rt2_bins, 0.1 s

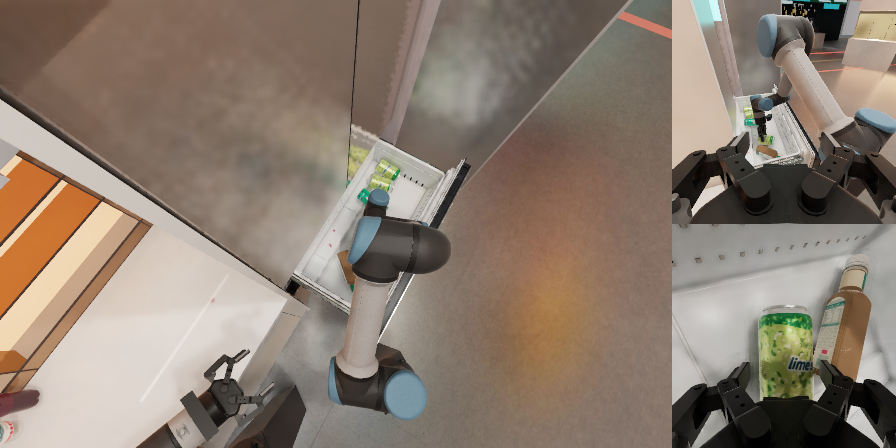R 485 -419 58, -27 33 -90, -17 91 38, 81. L 236 31 615, 22 -90 -39, -97 -24 2, 85. Camera 233 -170 1432, 27 -13 -95, -46 -89 0

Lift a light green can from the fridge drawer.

0 127 128 128 128 128 128 11 128 128 128 128 128 128 0
